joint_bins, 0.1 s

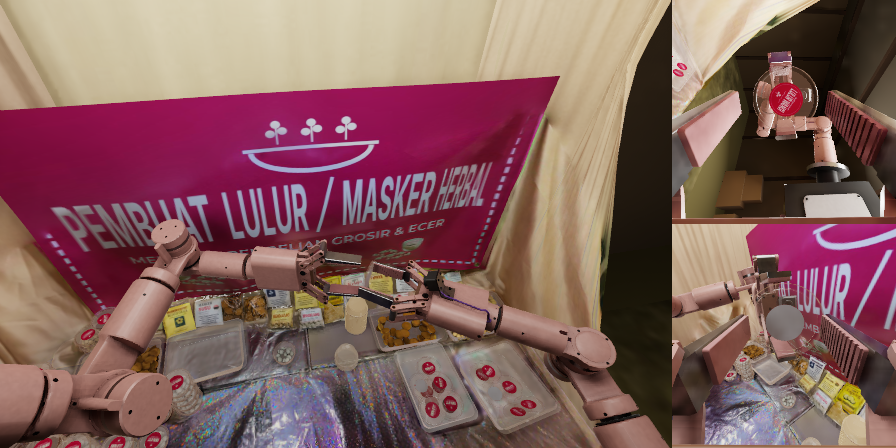R joints -99 90 94 -113 89 55 -69, 432 -57 401, 41 91 -3, 91 -41 -8, 61. L joints -123 -117 73 -73 -69 90 -9, 438 -38 400, -14 -99 4, 2 4 100, 72. Torso joints 216. Base. Camera 57 1 833, 77 0 -63, 1 -100 0

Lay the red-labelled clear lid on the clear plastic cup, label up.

128 128 128 128 128 128 128 180 129 129 134 128 125 124 127 231 128 128 128 128
